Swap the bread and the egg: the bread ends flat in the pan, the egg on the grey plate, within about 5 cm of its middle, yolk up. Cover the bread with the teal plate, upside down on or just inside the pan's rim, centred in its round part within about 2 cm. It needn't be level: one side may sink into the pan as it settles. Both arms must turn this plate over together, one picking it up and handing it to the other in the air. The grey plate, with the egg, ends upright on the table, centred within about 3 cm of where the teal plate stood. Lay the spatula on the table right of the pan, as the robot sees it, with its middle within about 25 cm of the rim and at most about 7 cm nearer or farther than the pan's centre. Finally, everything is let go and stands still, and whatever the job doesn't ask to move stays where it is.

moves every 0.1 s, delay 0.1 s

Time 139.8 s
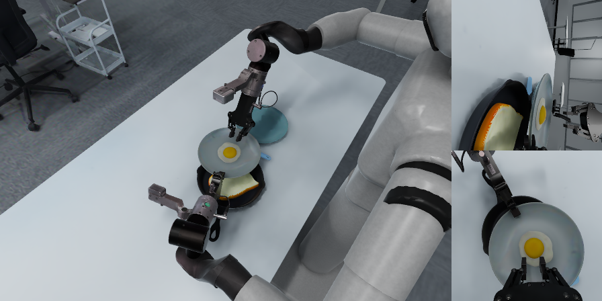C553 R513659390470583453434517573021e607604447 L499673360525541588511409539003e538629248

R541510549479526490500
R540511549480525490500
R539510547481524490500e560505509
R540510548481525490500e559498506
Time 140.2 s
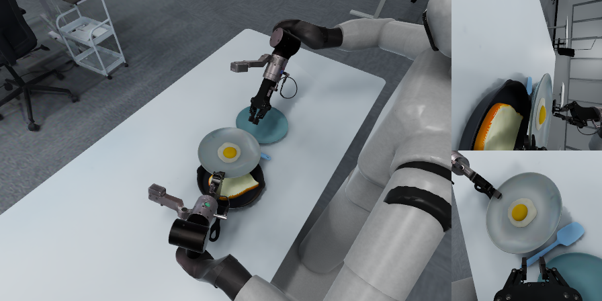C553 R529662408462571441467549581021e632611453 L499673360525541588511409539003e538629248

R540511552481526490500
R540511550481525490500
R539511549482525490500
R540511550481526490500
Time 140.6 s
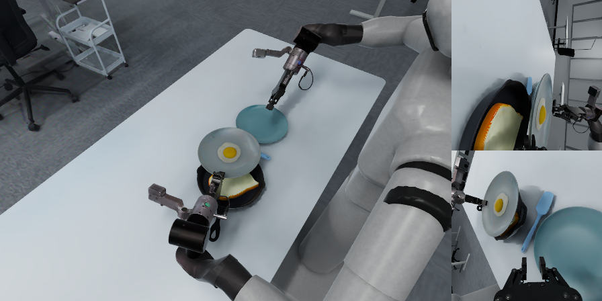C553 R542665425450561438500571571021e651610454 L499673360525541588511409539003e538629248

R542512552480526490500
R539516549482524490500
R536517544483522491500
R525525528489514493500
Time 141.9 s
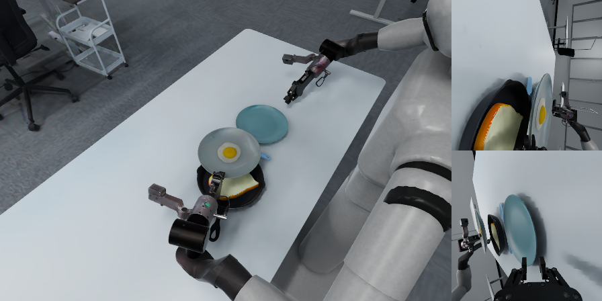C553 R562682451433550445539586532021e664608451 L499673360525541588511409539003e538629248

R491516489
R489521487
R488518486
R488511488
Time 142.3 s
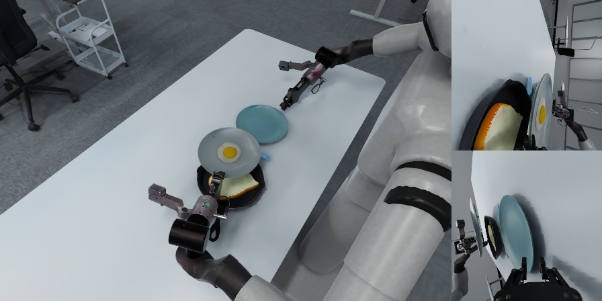C553 R558689446433550445539586532021e661612450 L499673360525541588511409539003e538629248

R488504489
R488502489
R490500491
R492500494
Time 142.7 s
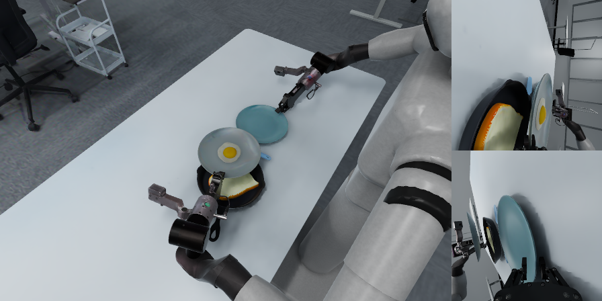C553 R554690442433550445539587531020e659615450 L499673360525541588511409539003e538629248

R496500497500500500480
R498500498500500500480
R499499499500500501490
hold
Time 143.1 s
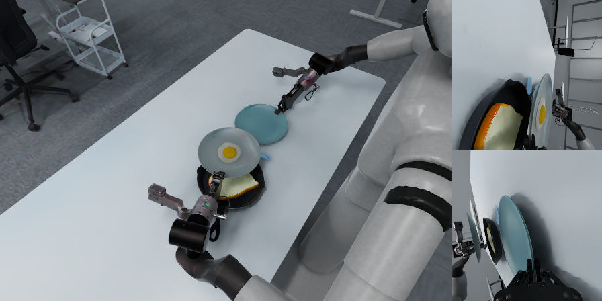C553 R552690441433550445539587531003e658616450 L499673360525541588511409539003e538629248

hold
hold
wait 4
R500495500
R500491500
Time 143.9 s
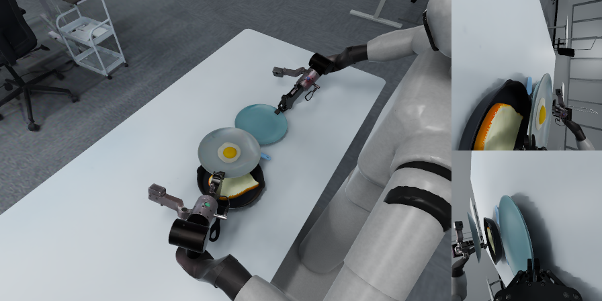C553 R552690441433550445538587531003e659615450 L499673360525541588511409539003e537629248

R498476501 Le493487495
R496463502 Le490484494
R491446503 L501501498
R489437502
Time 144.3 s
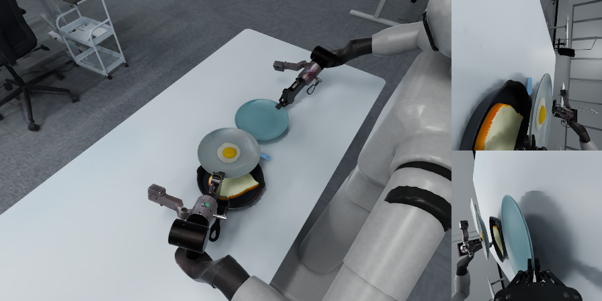C553 R552680441433550445540586531003e661611451 L499672360525541588511409540003e536626247

R482438502505498508498 L505501506500498500498
R477444502510496513498 L510502511e496490495
R471455501514495518498 L522503523500496500498e500496497
R466462501517493523498 L528504533500493500498
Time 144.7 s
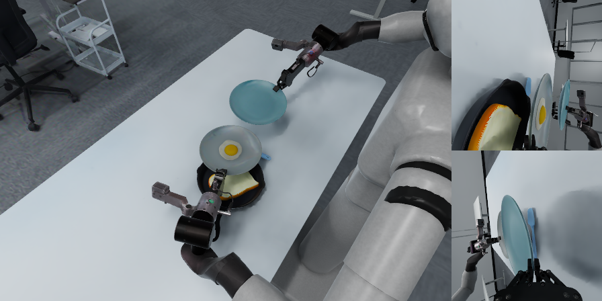C553 R543656442428547449524586545003e662605452 L501673365520542589510409540003e537627247

R464465499518492526498 L538504540500493499498
R462463499519492527498 L541505543500493499498
R462463499520492527498 L542503545501493499498
R462463500520492527498e478520499 L543504546501492499498e524534523
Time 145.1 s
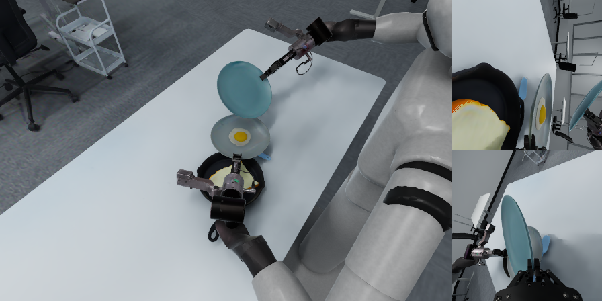C553 R530645442420535451491574567003e658608453 L513675380510542590506409542003e541634251

R462463500519492527498e473521498 L544503548501492499498e528537529
R462464500518492528498 L547502550502492498498
R465467501517493525498 L542505545501493499498
R468468501516494523498 L539508539499494499498
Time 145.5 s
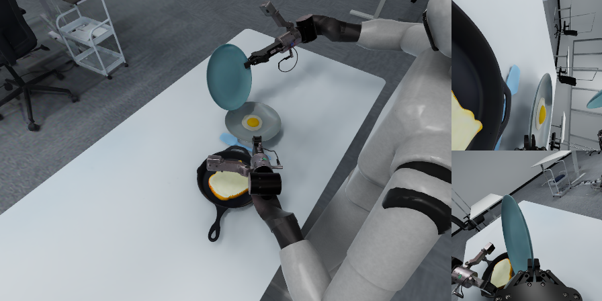C553 R514631442416515448456536582003e646615452 L531678401497543590499410543003e553648264

R476476501512495517498 L527514526495496499498
R482482500508497512498 L519520515493499499498
R490489501504499506498 L507520506494500500498
R497494500 L504517502496500500498e503503506
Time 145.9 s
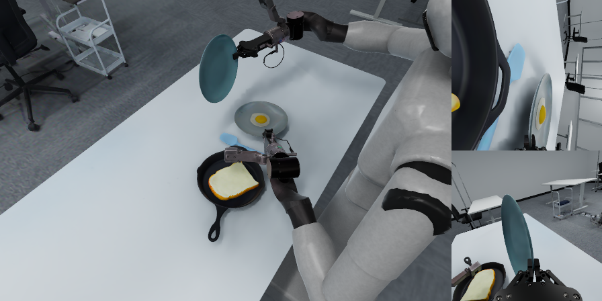C553 R507624442416508446447517583003e638617452 L538684408494550586496413550003e558654273

R500497501 L502512500e503501502
R500498501 L503507500
R500498501 L502504500
R500498501 L502503499
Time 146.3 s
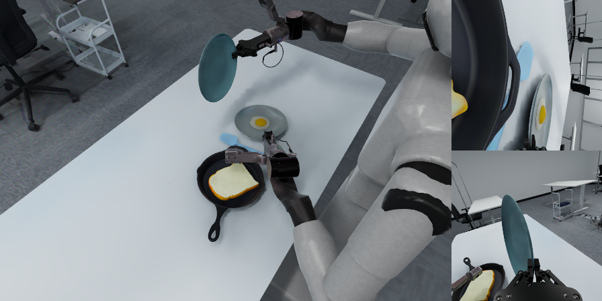C553 R506624442416507446447516583003e637617452 L538687409493552585495415552003e559655275

R500498500 L502503499
L502503499
L502503499
L502502499
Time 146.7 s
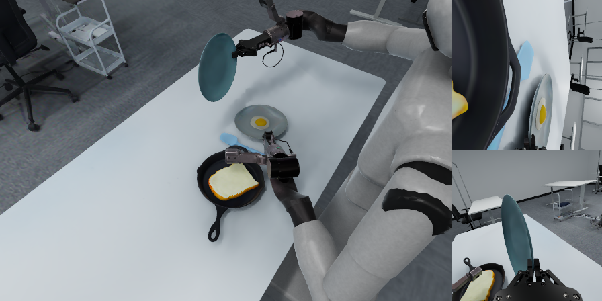C553 R506623442416507446447516583003e637617452 L538688409493552585495415552003e559655274

L501502499
hold
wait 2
L501500499500500500518
L501500498500500500518
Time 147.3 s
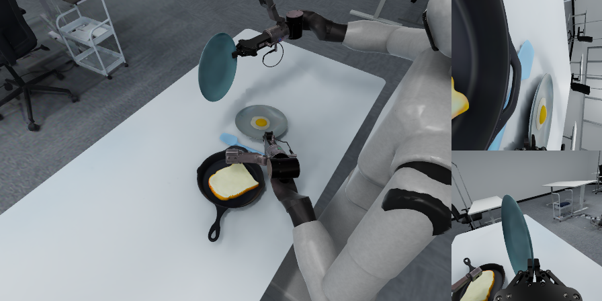C553 R506623442416507446447516583003e637617452 L538688408493552585496415552006e558654274

L500499498500500500514
L500498499
L500497496
L501496492
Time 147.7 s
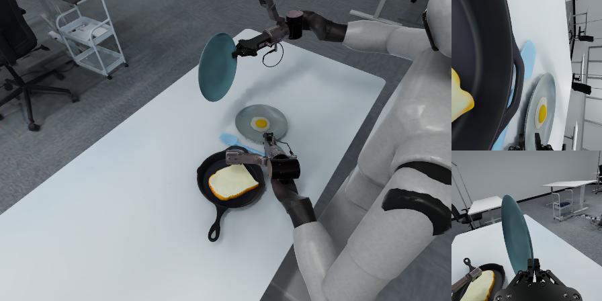C553 R506623442416507446447516583003e637617452 L538689407494553585496415553020e558654272

L501484485
L501471480
L496458481502501503500
L493451484503502505500
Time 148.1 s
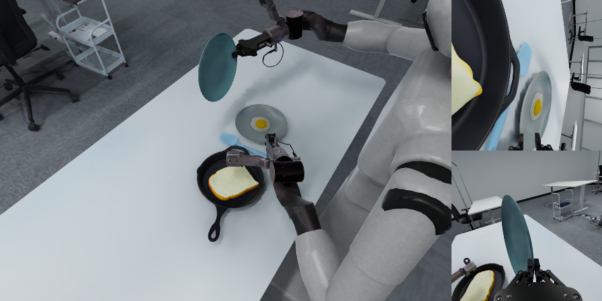C553 R506623442416507446447516583003e637617452 L538679400494552585497415552020e557651266

L479451488506506514512
L467456490508510523512e479484483
L455461492509512528508e475481484
L452463493510513529500
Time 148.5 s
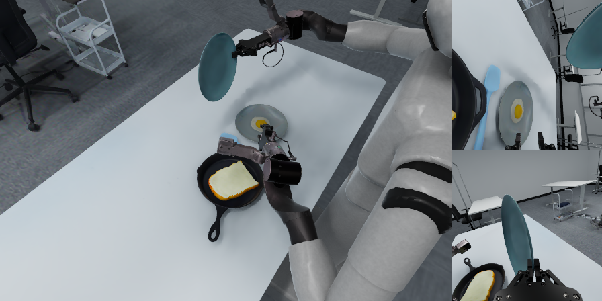C553 R506623442416507446447516583003e637617452 L530663396493543590523413543031e550645260

L449466492510513531500
L450466492509513531500
L450467492509512530500
L449466493510512530500
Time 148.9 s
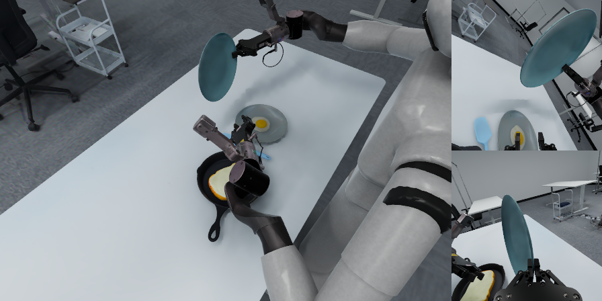C553 R506623442416507446447516583003e637617452 L508647393498524597571432518032e537635255

L450466492510513531500
L449465493510513531500
L455467496509511527500e478493519
L460468499508510523500e479497523
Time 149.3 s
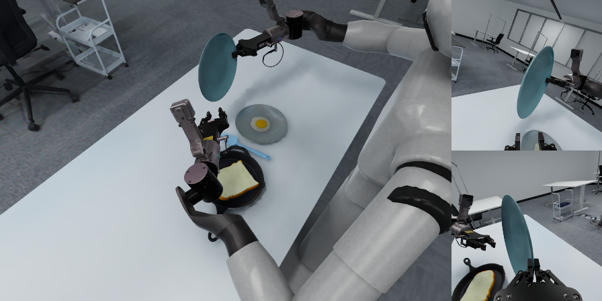C553 R506623442416507446447516583003e637617452 L489634390510512599595468494032e527629259

L474469511506507515500
L485471520504503509500
L498478520503502505500
L502485516
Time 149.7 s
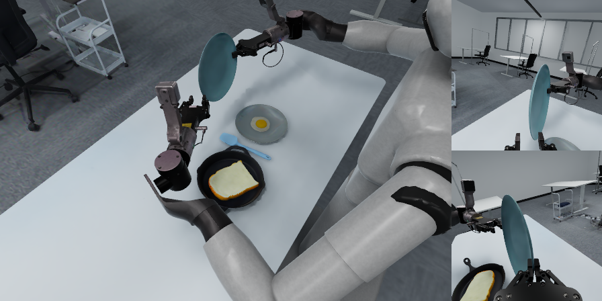C553 R506623442416507446447516583003e637617452 L482624396515508599598484487032e521628267

L502493509
L502497503
hold
hold
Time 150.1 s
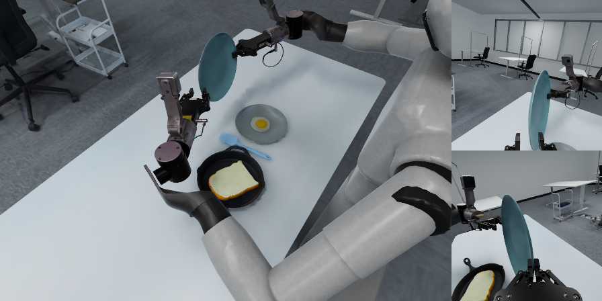C553 R506623442416507446447516583003e637617452 L483623398515507599598485486032e520629270

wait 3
L501499503
L501499505
L502500511
L503501516500500499500
L504500519
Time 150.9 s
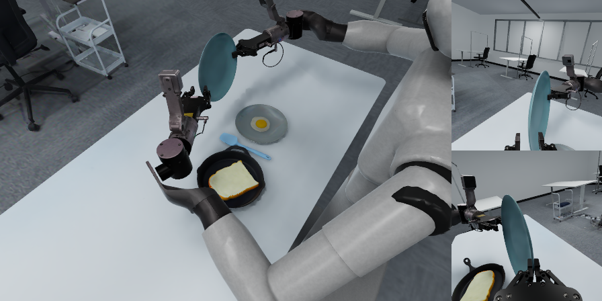C553 R506623442416507446447516583003e637617452 L484623402515507599598484486032e519630272

L503500519501501499500
L502500514
L502500508
L501499503501500500469
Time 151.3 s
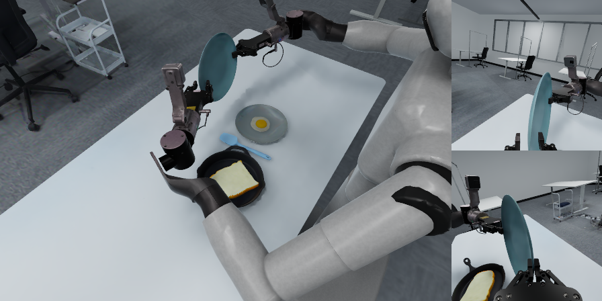C553 R506623442416507446447516583003e637617452 L485623407516506599598483485032e519631277

L499499501500500500469
L499500500500500500481
hold
hold
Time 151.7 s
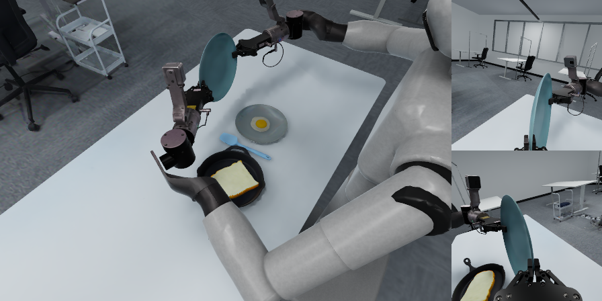C553 R506623442416507445447516583003e637617452 L485623408516506599598483485004e519631277

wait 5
R500500501500500500528
R501500501500500500528
R507500504500500500522
R513499508500500500506
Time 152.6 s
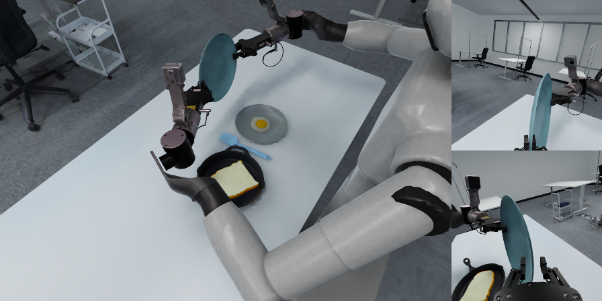C553 R507623443416507446447516583029e639616452 L485623408516506599598483485004e519631277

R526499517500500500540 L503502494500499505498
R537498524500499500540 L506505488500498511498
R547499533500500499529 L510510476500496519498
R552500537500501499510 L514514468501495526498
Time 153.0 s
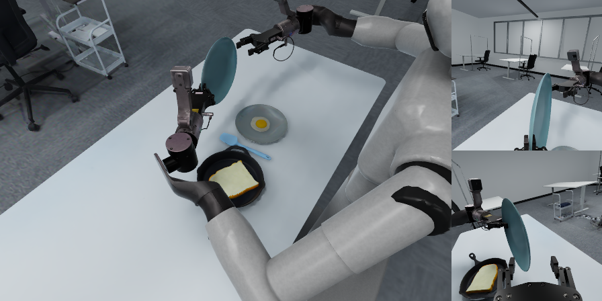C553 R519621450417506444446516583064e646614453 L486624404512507599599496488004e521630272

R541502530e525494498 L518518461500494530498
R526502520e515499497 L521520458500494532498
R512502508 L522520459500495531498
R504502503 L521521461499495529498e523473458
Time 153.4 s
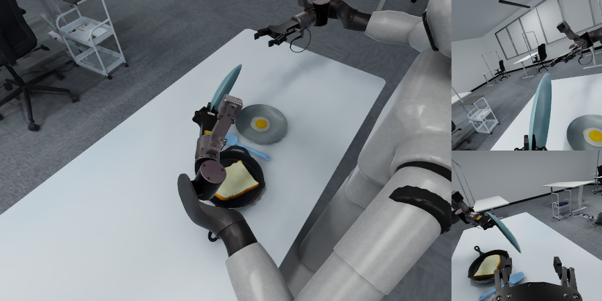C553 R533621460417507445447516583070e655611453 L492630389499508600591542498004e528623252

R501502499 L521521460499494530498e522467462
L521521458500494531498
L523523457499495530498
L523523458499494530498
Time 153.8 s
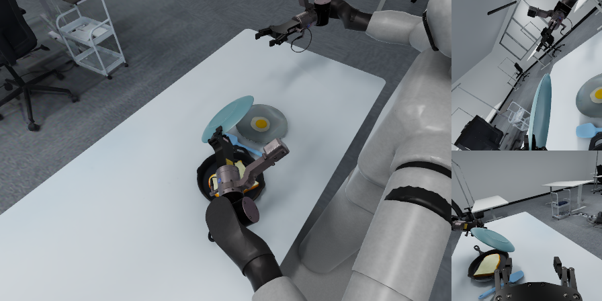C553 R534621461416507445447516583070e655611453 L500638370484501599555583507004e535607237

L523523460499494529498
L522523461499495528498
L520525465499496526498e508497494
L517528467499495524498e523517489
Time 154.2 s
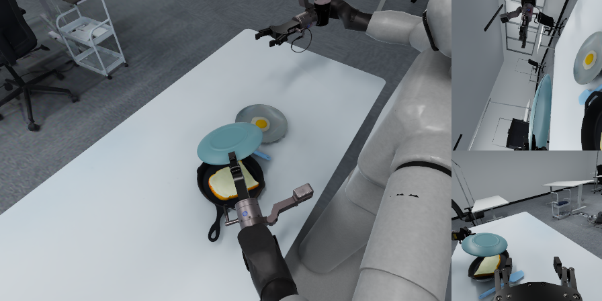C553 R534621460417507445447516583070e655611453 L507644356479493597517598511004e535595234

L507529477500495514498
L503532488500497505498
L498523496501498503498
L497516500
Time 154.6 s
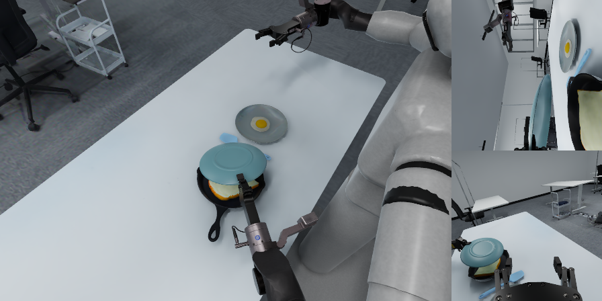C553 R534621460417507445447516583070e655611453 L511657348476490597498599510004e544606231

L498507501
Re500495502
Re500495502
hold
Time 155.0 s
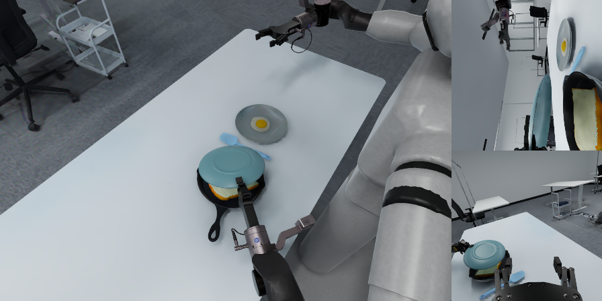C553 R534621460417507445447517583070e655610453 L511659348476489596497599511004e547610232

hold
hold
hold
hold
hold
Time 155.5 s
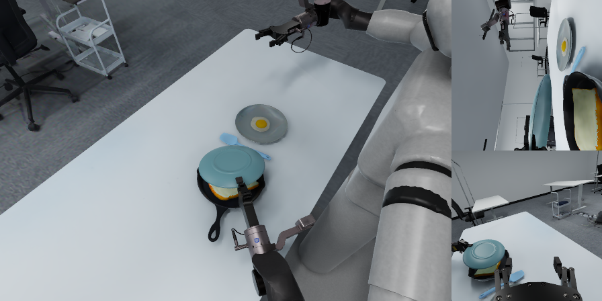C553 R534621460417507445447516583070e655610453 L511659348476489596497599511004e547610232

hold
L500504500
L499509500
L499515499
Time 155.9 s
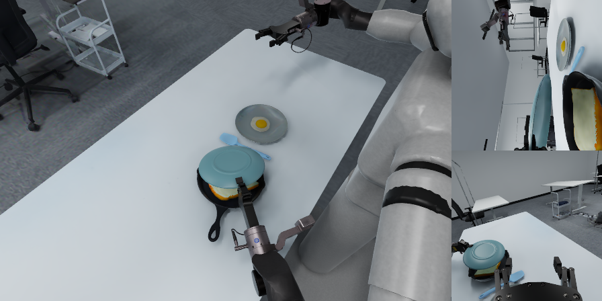C553 R534621460417507445447516583070e655609453 L511660348476489596497599511004e547611232

L499518499
L499517500
L498514500
L499509500
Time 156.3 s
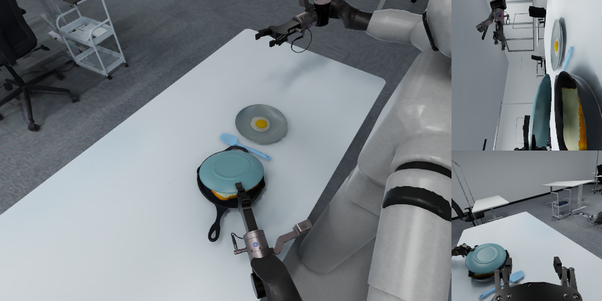C553 R534621460417507445447516583070e655609453 L510668348476489596497599511004e550617234

L499505500
L500504500497500499526
L500505499493500498526
L501508497488500496519
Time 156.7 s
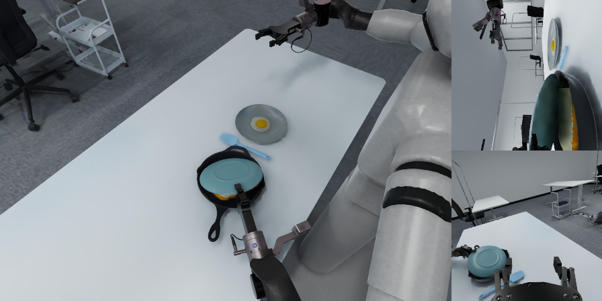C553 R534621460417507445447516583070e655609453 L510670348475492597498600508017e550617234

L502510496484500495500
L504511496481501495500
L505512496479502495500
L505511496480502495500
